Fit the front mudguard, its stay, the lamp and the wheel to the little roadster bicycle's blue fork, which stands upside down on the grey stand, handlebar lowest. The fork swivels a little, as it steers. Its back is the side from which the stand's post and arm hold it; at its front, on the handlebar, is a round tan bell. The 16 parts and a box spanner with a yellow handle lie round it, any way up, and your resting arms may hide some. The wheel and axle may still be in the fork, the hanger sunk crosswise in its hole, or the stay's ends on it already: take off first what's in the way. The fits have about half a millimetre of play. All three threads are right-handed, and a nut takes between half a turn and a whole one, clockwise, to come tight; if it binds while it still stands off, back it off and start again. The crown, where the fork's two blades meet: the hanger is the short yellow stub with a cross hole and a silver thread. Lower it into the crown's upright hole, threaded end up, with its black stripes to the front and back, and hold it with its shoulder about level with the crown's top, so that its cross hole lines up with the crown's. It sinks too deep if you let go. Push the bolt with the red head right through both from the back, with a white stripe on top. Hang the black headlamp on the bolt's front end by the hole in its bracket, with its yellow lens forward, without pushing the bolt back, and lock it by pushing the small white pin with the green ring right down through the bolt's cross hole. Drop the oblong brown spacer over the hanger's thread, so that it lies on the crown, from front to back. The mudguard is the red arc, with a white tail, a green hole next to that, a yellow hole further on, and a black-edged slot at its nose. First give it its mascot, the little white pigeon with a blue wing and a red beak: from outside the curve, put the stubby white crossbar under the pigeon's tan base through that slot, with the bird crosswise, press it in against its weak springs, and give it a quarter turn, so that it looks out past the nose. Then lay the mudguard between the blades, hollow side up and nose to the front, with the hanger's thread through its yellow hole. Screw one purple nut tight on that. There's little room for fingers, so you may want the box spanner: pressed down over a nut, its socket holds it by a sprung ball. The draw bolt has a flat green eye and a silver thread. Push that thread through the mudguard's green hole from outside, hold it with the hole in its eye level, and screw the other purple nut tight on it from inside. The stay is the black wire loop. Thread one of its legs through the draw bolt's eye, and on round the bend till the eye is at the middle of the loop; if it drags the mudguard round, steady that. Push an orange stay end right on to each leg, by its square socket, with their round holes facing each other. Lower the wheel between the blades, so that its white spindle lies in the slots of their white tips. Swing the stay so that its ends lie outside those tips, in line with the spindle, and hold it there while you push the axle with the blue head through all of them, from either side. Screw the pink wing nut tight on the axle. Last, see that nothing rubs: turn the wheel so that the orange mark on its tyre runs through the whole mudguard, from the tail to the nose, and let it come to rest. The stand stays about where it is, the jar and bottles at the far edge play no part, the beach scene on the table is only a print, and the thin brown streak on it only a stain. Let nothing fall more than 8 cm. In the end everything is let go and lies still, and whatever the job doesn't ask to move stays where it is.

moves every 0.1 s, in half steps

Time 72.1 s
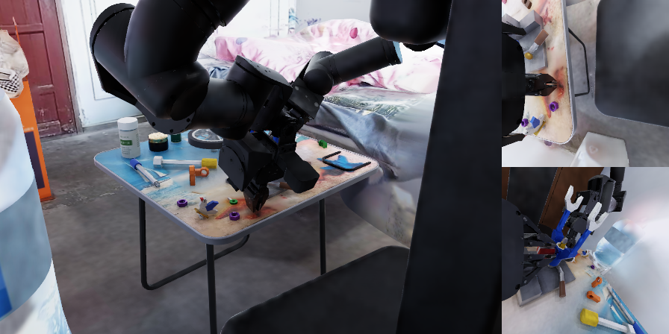C524 R512598491463536414452572551016e594529504 L502616455486596524417501444002e474527373

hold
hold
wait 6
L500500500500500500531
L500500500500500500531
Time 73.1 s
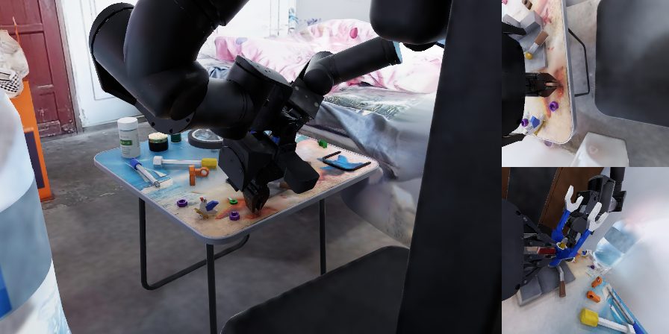C524 R512598491463536414452572551016e594529504 L502616455486596524417502444006e474527373

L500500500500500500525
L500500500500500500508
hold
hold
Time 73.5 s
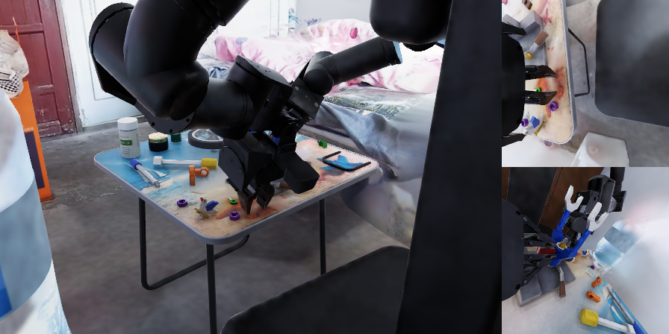C524 R512598491463536414452572551016e594529504 L502616455486596524417502444030e474527373

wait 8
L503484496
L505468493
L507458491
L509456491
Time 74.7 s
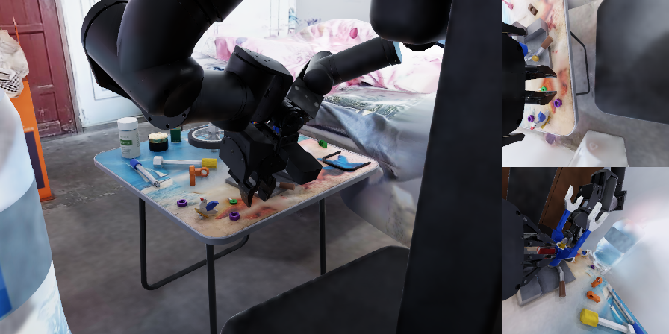C524 R512598491463536414452572551016e594529504 L503610453485596524417501444030e473526371

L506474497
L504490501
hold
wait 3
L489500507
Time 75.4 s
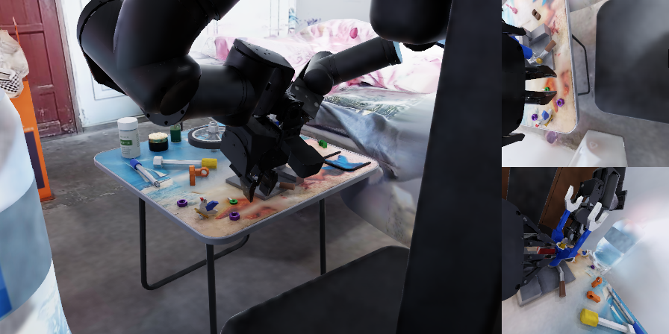C524 R512598491463536414452572551016e594529504 L503608453486596524417502444030e472525370

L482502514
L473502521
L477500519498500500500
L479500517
